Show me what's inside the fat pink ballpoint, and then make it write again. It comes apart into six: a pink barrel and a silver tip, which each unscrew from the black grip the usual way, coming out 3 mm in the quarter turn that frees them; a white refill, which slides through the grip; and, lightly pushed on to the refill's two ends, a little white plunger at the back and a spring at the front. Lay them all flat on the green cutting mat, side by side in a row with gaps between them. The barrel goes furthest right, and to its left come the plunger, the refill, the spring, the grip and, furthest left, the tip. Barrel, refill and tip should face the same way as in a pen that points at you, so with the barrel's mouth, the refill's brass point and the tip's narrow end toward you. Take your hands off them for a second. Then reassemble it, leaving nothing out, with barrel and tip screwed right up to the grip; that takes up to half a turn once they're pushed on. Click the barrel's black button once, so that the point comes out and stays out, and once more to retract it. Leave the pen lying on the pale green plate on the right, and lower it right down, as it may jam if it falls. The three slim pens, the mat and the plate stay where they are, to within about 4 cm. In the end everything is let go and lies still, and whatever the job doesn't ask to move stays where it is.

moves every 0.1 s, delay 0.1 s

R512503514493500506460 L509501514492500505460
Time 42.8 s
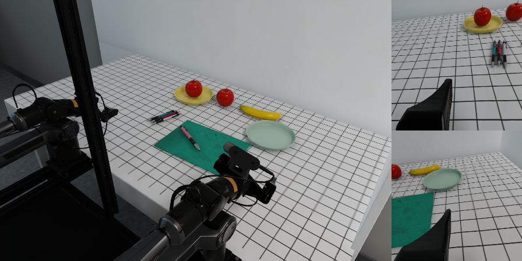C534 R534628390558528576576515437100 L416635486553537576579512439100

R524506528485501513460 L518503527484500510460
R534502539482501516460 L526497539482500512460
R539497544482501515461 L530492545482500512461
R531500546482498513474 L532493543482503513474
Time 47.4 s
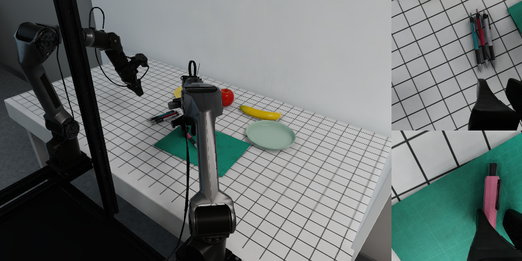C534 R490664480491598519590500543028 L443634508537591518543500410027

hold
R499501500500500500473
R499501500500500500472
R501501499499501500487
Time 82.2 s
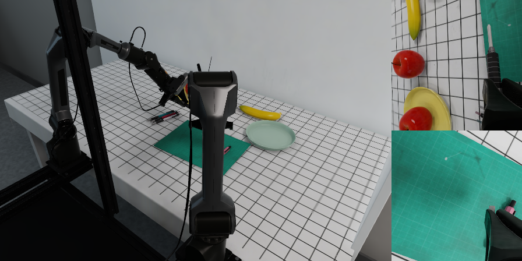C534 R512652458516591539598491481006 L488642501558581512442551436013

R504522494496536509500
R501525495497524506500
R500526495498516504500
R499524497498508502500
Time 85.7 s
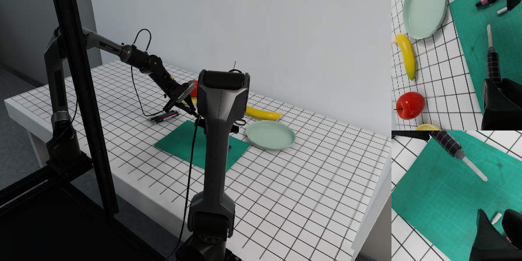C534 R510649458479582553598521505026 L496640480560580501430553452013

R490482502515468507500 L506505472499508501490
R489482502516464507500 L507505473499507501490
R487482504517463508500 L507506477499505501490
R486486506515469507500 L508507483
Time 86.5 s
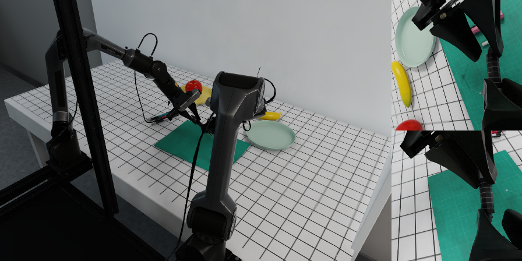C534 R506644460441565548575522563026 L500641467559580494425552458013

R493497505503497503500 L501504501
R495494504503498503500 L501504501
R495492504503498503500 L501505501
R495492503503499503500 L501504501
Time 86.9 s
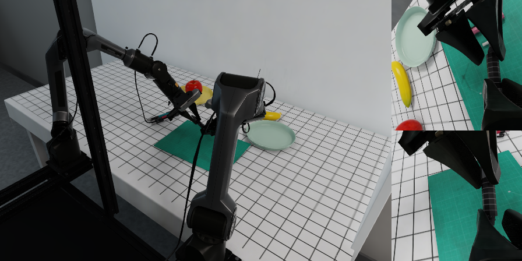C534 R505646461439564547573522565026 L500641467559580494426552458013

R495493503502499503500 L501502501
R496494502
R497496501
R499498501
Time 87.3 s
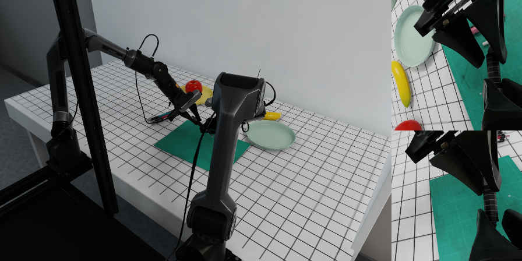C534 R504645461438562548572522565026 L500642468559581494426552458013

hold
hold
hold
hold
R500500500500500500474
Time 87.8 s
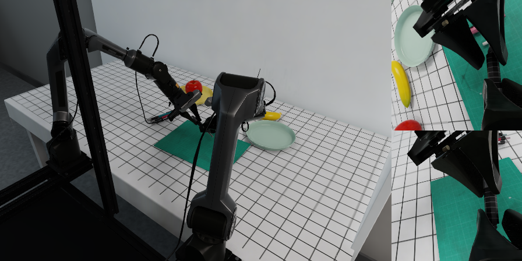C534 R504644462437561548572522566026 L500642468559581494426552458013

R500500500500500500474
R500500500500500500488
R500500500500500500488
R500500500500500500488
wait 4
L500500500500500500514
L500500500500500500511
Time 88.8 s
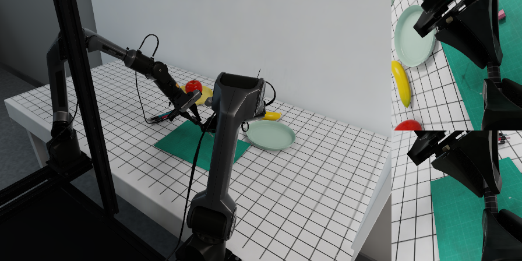C534 R504644462437561548572522566013 L500642468559581494426552458013

L500501500500500500508
L499501500
L499501500
hold
L498500502501499501500
L496500505502498502500
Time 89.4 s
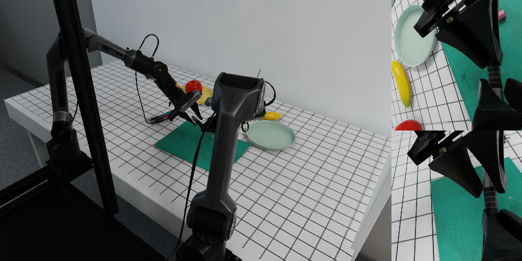C534 R504644462437561548572522566013 L500642468559581495426552458024

L495499506502498502500
L495498506503498502500
L495497506503498502500
L495496505503497501500
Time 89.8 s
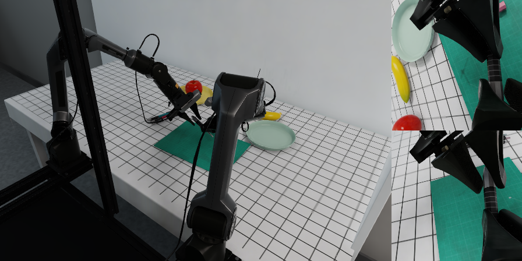C534 R504644462437561548572522566013 L499643470557582498425551458024

L496495502
L497496500
L498497499
L498498499
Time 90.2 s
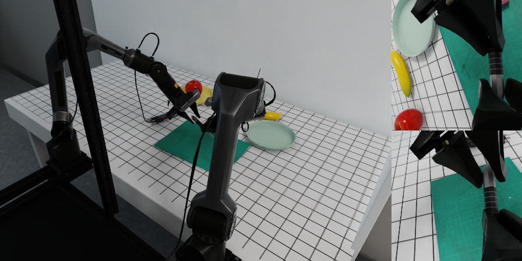C534 R504644462437561548572522566013 L498642471556583501426552458024

L498498499
L498498499
L498499499
L499500499
hold
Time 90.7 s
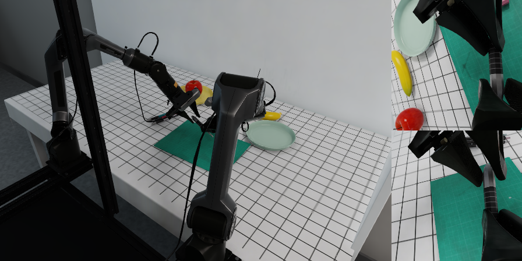C534 R504644462437561548572522566013 L498641471557582501426552457024

L499500499499501501476
L500500499499500501476
L500500499500501501487
L500500500500501500487
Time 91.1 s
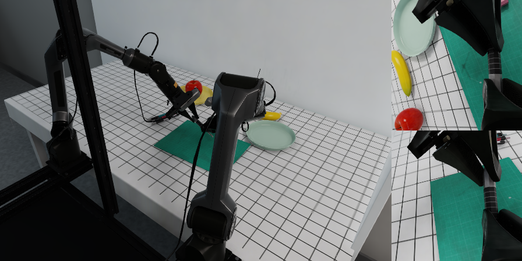C534 R504644462437561548572522566013 L498641471557582501426552457013

L500500500500501500487
hold
hold
hold
hold
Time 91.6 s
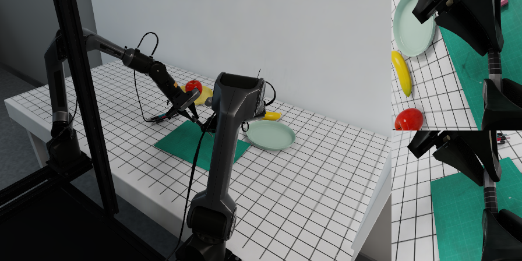C534 R504644462437561548572522566013 L498641471557582501426552457013

R501499500501498492490 L499501499494496502490
R502498501502496485490 L498502499488492504490
R504497502503495479490 L499502499482489505490
R506496503505495476490 L500502499480487504490
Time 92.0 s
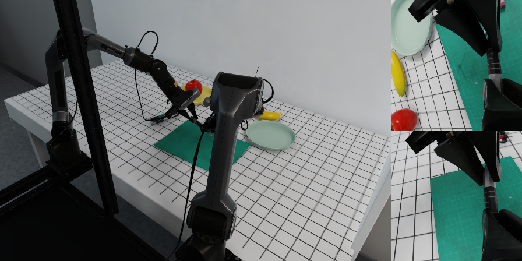C534 R504644461440565546571517568013 L497642471554584497426546452013

R507496503505494476490 L500502499479487503490
R507496503506494476490 L500503499479487503490
R507496504506493476490 L501502499478488503490
R507496505507493476490 L501502499478489502490
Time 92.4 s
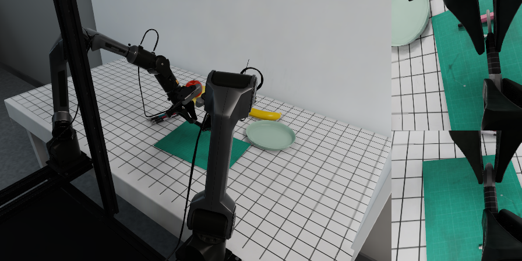C534 R504643462453576545567497574013 L496642470551585485431530434013

R506496505508492477490 L501502499478489502490
R506495504509491477490 L501502499478490501490
R505495504509491478490 L501501499478491500490
R505496503509490478490 L501502498477492500490
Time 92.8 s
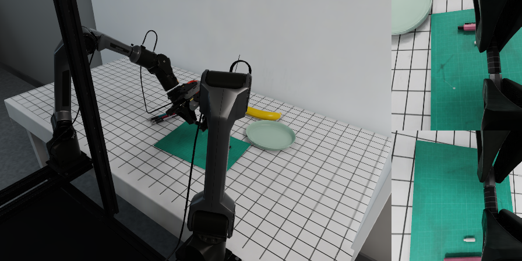C534 R505642463467582546556478580013 L496643470551581471439511421013

R505496503509489479490 L501502498477492500490
R505495504510489479490 L502501498476492499490
R505495504511489480490 L502501498476493498490
R504494505511488480490 L501500498476494497490
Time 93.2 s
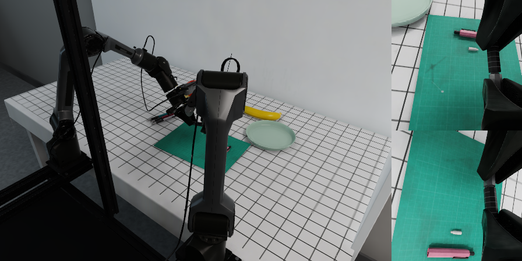C534 R506642463479584549539461583013 L496644469554572456446490416013

R503494505511487480490 L501500497476495497490
R503494504511487481490 L500501497476495496490
R502496502508491487490 L500501497483497497490
R502497502505495492490 L500500497490498499490
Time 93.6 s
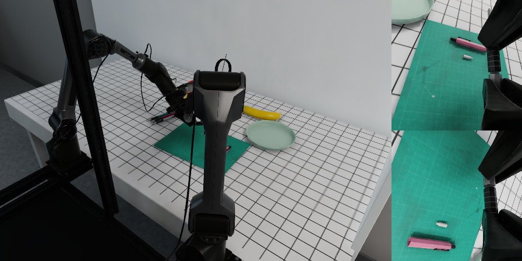C534 R506640464488582555518447583013 L496645469559558444450472418013

R501498501503498496490 L499499498495499500490
R501498501502499497490 L499499498497499500490
R501498501502500498490 L499499498497499500490
R501498501 L499499498497499500490
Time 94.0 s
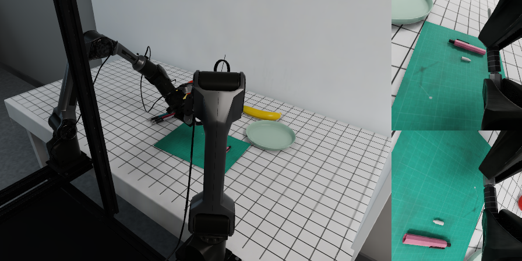C534 R506640464489582557513445582013 L496645469560555442450469419013

hold
hold
hold
hold
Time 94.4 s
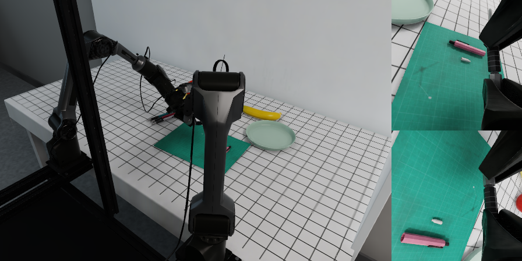C534 R506640464490581557513444582013 L496645469561554442451468419013

hold
L499501499
L498501500
L496502501
L494503502
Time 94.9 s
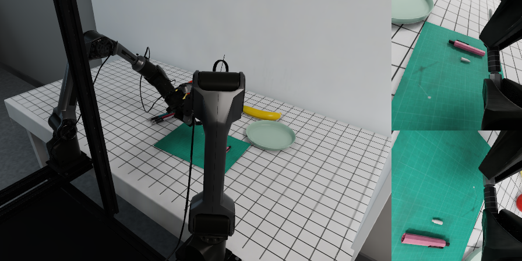C534 R506640464490581557513444582013 L496645469561553441451467419013

L495503502
L497503502
L498502501
L498502501
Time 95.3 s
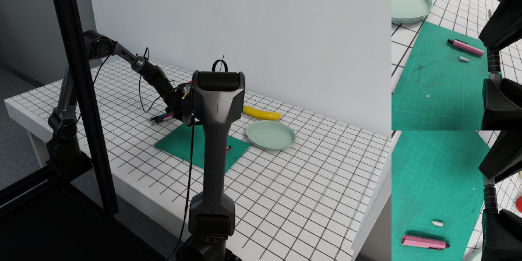C534 R505640464489581557512444582013 L495645469561553441451466420013

L498502501
L498502501
L499502501
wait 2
L499502500
L498504500
L496504501
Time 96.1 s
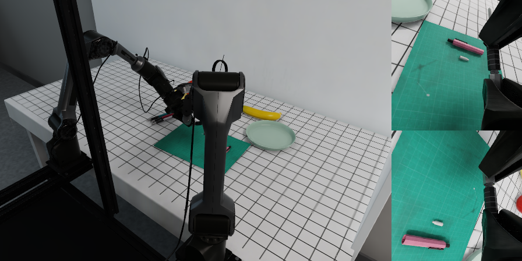C534 R505640464489581557512444582013 L495645469561553441451467420013

L495504502
L494504503
L493504503
L495503502
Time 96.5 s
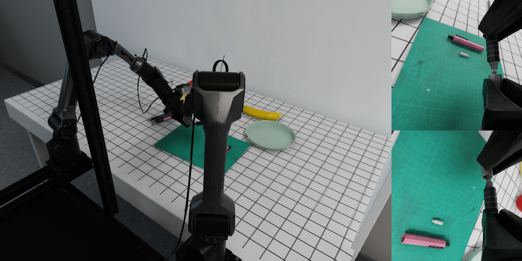C534 R506640464490581557513444582013 L493646469561553441451467420013

L497501501
hold
hold
hold
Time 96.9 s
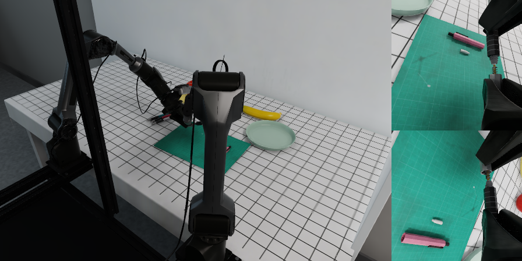C534 R506640464490581557512444582013 L492647470561553441451467419013

L500499501
L500498502
L499498502
L498499502
L499499502
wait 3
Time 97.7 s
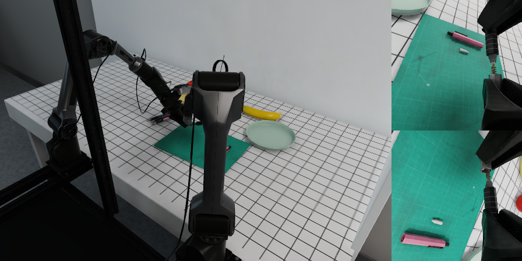C534 R506640464490581557512444582013 L491647470560553440450466420013

hold
L500499503
L499499504
L499500505
L498500504
L499500503
hold
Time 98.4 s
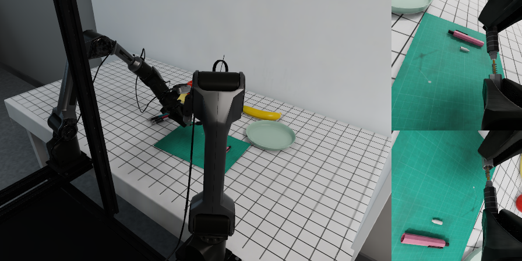C534 R506640464490581558512444582013 L491647471560553441451466420013

hold
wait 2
R503500499 L496502502
R505499498 L492504505500499501490
R514500495500505503490 L490507506501492503490
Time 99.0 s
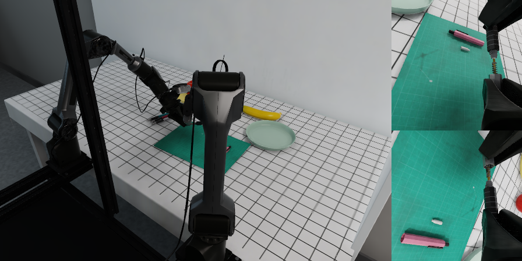C534 R506640464490581558512444582013 L490647472560553441450467420013

R521501493499510506490 L490508506502486506490
R532505490498519511490 L494509508505475509490
R538508487497525515490 L500509513507465512490
R545513485496534520490 L504509514508456514490
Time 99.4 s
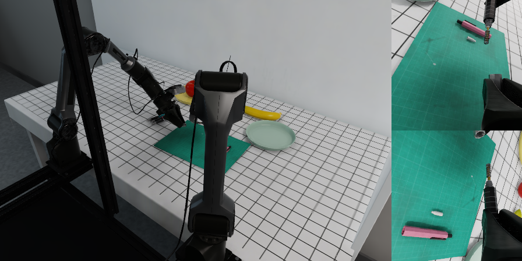C534 R514640463492581559527445579013 L486649473565559453466467412013

R548515485496539523490 L505510514509451516490
R533512488497528517490 L504509515509448516490
R516510492498515510490 L498511513507458515490
R503509494498506505490 L496508513506469511490
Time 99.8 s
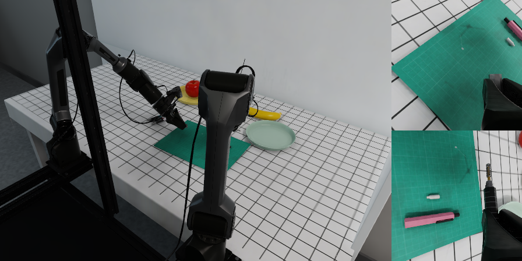C534 R527642460498580559562455564013 L487652476566575493518475405013

R500508495498502503490 L500502511506478506490
R500507495498502502490 L505497508505486501490
R501507496 L507496504504488500490
R501506496 L508496503503488500490
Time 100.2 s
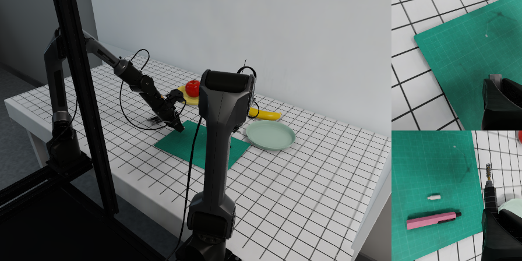C534 R527643460497581559565457562013 L484656478556583510541483410013

R501504498 L508495505504487500490
R500502499 L510493507506488498490
L508499506506481502490
L508500504505482502490
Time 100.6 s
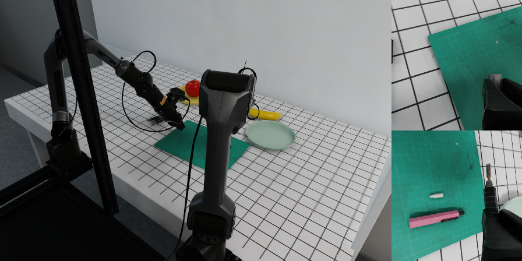C534 R527644459497581558566458562013 L485655480552583521552489415013

L507506504505478504490
L506512503504478505490
L506517500503482504490
L504520500502488502490
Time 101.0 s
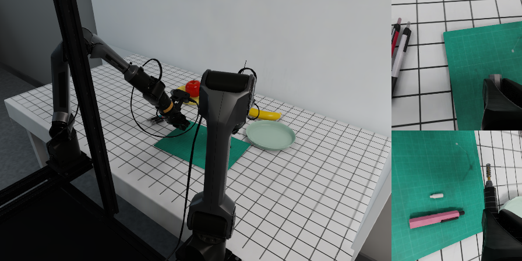C534 R527644459497581558566458562013 L486657482538584539572499431013

L504518498501495500490
L505515497
L506509496
L505506494
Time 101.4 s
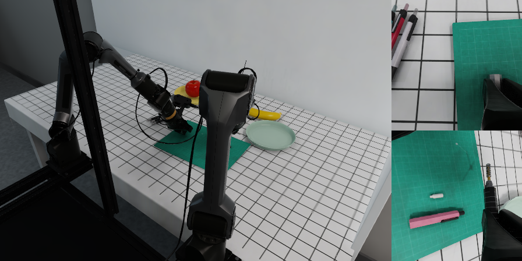C534 R527644459497581558566458562013 L485663483533583544578502438013

L505504493
L505503492
L505503492
L505504492
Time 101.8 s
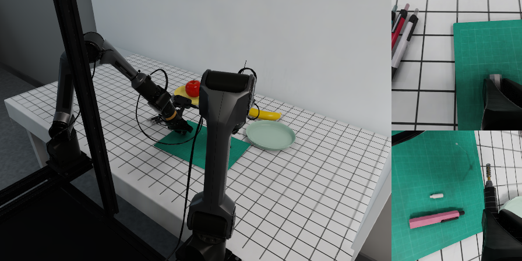C534 R527644459497581558566458562013 L486663484533583545578502438013

L503503494
L502502496
L501501498
hold
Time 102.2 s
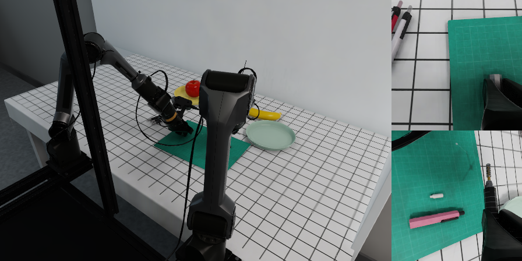C534 R527644459497581558566458562013 L486664482534583543578501437013

hold
L500500500500499500514
L500500500500500500512
L500500500500500500509
hold
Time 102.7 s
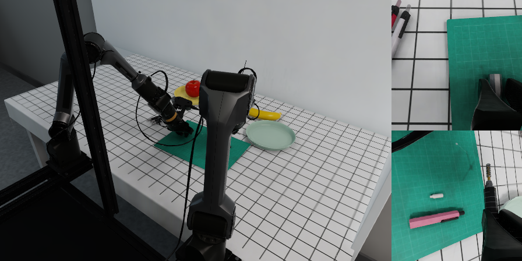C534 R527644459497581558566458562013 L487664482534583543578501437024

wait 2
R497500499500499500490 L500489500500501500500
R494500499500497500490 L500478500500503500500
R492500499500497500490 L502471498500509500500
R491498499500496499490 L503469498500514500500
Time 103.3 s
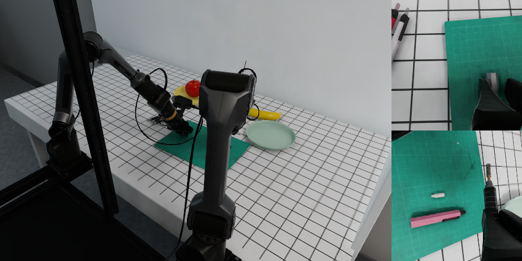C534 R527644458497582558566458563013 L487661481536584541575501434024

R488498500501496500490 L504473499501523500500
R487497499501496500490 L506477498501529499500
R484495499501494500490 L507480495501535499500
R481493500501494500490 L506485494501535499500
